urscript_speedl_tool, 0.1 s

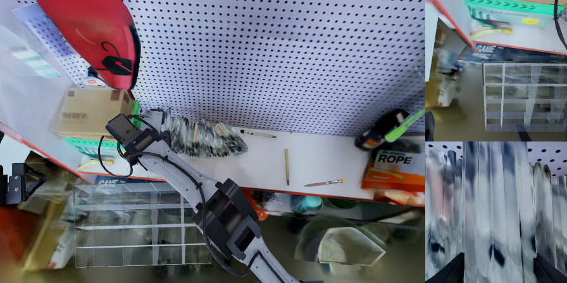R -175 615 356, 4 75 66, 100 -1 -4, 49. L -396 408 138, -1 89 45, 100 -1 5, 98. Camera 706, 0 88 48, 100 0 0

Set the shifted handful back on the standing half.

speedl(in_tool([-0.014, 0.018, 0.049, -0.04, -0.04, 0.03]), a=5) # right
rq_move(233) # right
speedl(in_tool([0.000, 0.000, 0.000, 0.00, 0.00, 0.00]), a=5) # left
rq_move(0) # left
